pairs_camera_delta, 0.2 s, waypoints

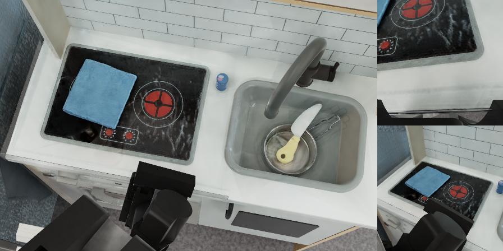R -69 142 905, 3 -46 89, 96 27 10, 48. Camera 905, 0 -33 -95

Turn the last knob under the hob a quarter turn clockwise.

position x=+2 y=+2 z=-3 rotation rx=+0.3 ry=-1.8 rz=-0.9 grip=-1
